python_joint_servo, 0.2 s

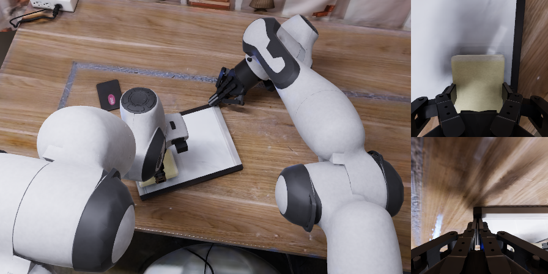R joints 10 69 5 -52 41 103 14, 678 68 33, -33 65 -69, -89 -45 0, 1. L joints -16 14 9 -145 -6 159 16, 457 195 45, 0 0 -100, -89 -45 0, 62. Camera 20 7 1131, 44 6 -90, 13 -99 0
right.servo_j([0.176, 1.213, 0.088, -0.906, 0.714, 1.802, 0.248])
right.gripper.move(0.001)
left.servo_j([-0.284, 0.247, 0.152, -2.526, -0.110, 2.767, 0.283])
left.gripper.move(0.062)

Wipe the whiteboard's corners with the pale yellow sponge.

right.servo_j([0.177, 1.232, 0.089, -0.904, 0.716, 1.814, 0.237])
right.gripper.move(0.000)
left.servo_j([-0.293, 0.257, 0.154, -2.540, -0.100, 2.782, 0.273])
left.gripper.move(0.022)
